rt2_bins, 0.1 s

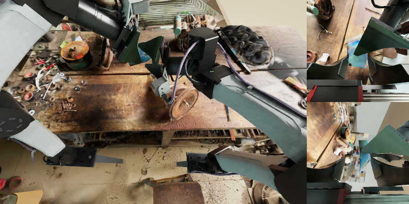R 313 -18 289, 14 98 -17, 1 17 99, 87. L 312 10 314, 24 -71 -66, -94 -33 2, 64. Camera -18 -68 613, 44 4 -89, 5 -100 -2

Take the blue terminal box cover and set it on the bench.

0 128 128 128 128 128 128 0 128 128 128 128 128 128 187
